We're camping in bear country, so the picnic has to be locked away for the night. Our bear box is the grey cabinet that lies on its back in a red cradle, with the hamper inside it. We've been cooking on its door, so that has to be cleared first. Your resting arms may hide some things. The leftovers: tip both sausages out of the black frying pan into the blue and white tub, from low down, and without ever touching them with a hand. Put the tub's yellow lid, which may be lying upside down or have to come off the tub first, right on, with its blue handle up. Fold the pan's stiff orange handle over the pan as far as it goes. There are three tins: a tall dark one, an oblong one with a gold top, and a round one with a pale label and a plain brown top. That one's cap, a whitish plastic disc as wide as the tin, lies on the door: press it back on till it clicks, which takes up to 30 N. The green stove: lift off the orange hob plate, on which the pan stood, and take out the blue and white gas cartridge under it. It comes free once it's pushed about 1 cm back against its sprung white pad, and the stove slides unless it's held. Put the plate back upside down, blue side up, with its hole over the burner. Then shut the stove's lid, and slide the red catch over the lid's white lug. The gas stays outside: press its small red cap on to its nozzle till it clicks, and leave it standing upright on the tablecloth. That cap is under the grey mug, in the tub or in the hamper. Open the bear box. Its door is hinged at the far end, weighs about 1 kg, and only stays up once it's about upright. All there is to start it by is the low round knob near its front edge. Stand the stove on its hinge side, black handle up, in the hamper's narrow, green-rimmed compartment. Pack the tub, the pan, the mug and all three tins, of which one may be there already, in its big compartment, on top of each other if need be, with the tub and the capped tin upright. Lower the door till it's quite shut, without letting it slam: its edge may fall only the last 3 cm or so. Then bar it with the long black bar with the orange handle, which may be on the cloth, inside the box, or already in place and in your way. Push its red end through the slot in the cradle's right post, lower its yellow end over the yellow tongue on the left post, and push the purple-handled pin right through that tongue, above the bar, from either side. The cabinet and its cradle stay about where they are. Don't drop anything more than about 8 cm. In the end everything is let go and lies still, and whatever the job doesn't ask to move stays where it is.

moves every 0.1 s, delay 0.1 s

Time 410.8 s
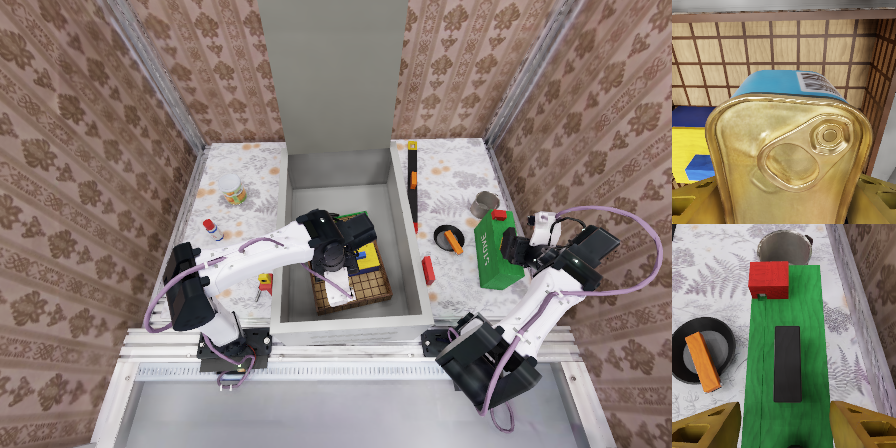C561 R611673331508571570599501489044 L495683312507599507403508479054

L489519489492500506490
L488520489492500507490
L488519488492500507490
L489515489492500506490
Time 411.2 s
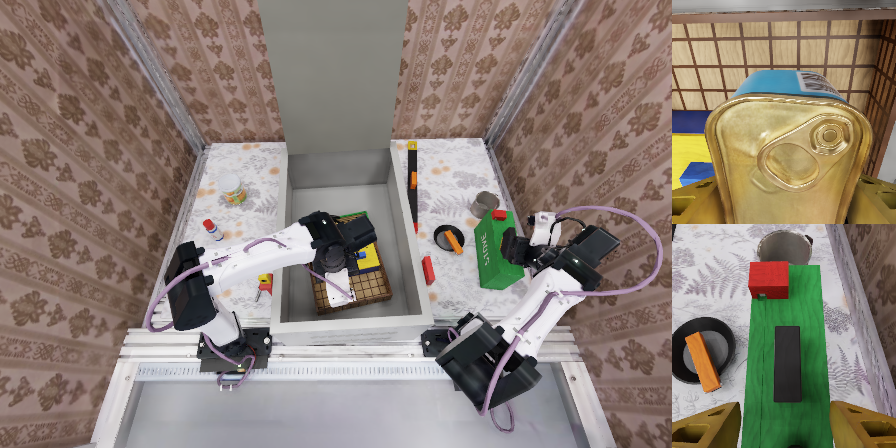C561 R611673331508571570599501489044 L495685312506600507403508479054

L488513489492500506490
L488511489492500506490
L487511488492500506490
L487511488492500506490
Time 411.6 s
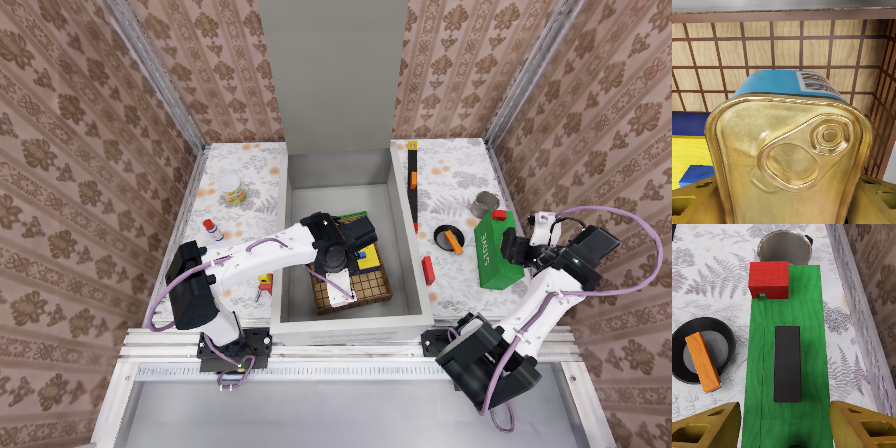C561 R611673331508571570599501489044 L495686313507600507403508479054

L487511488492501507490
L488509490493501506490
L489506491495501505490
L489502492496500505490
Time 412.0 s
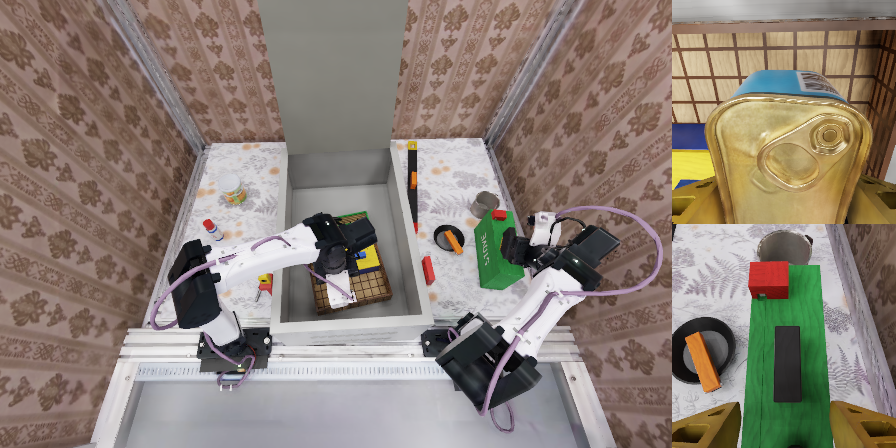C561 R611673331508571570599501489044 L495688311505600503402505479054

L491500494498500504490
L495499497
L498499499
L500499499
